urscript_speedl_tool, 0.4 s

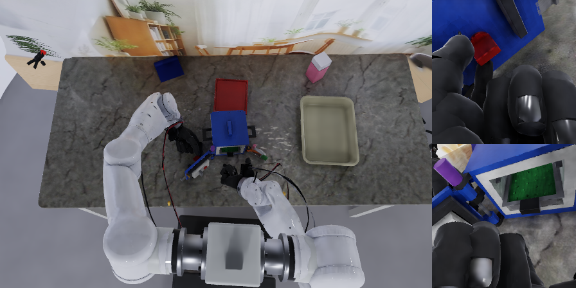R 60 1197 363, 12 38 92, 84 -53 11, 77, tips -42 -91 217, -27 -191 212, -25 -123 111, 3 -113 108, 6 -116 93. L -72 1202 388, 77 -5 -64, 1 100 -6, 16, tips 21 142 194, 29 163 184, -4 137 98, 19 125 96, 23 129 78. Camera 1277, 0 94 34, 100 0 0

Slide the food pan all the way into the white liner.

speedl(in_tool([0.026, 0.026, -0.013, -0.16, 0.50, -0.45]), a=5) # right
rq_move(48) # right
set_thumb([0.000, 0.000, 0.000]) # right
set_index([0.000, 0.000, 0.000]) # right
set_middle([0.000, 0.000, 0.000]) # right
set_ring([0.000, 0.000, 0.000]) # right
set_little([0.000, 0.000, 0.000]) # right
speedl(in_tool([0.000, 0.000, 0.000, 0.00, 0.00, 0.00]), a=5) # left
rq_move(206) # left
set_thumb([0.000, 0.000, 0.000]) # left
set_index([0.000, 0.000, 0.000]) # left
set_middle([0.000, 0.000, 0.000]) # left
set_ring([0.000, 0.000, 0.000]) # left
set_little([0.000, 0.000, 0.000]) # left
